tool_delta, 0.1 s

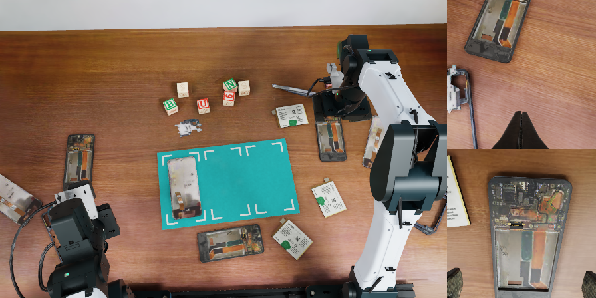R 293 845 401, 0 100 -1, 100 0 5, 86. L -276 818 160, -24 76 61, 94 1 35, 0. Camera 907, 1 94 35, 100 -1 0

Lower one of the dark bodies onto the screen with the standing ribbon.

R502503504501500502501
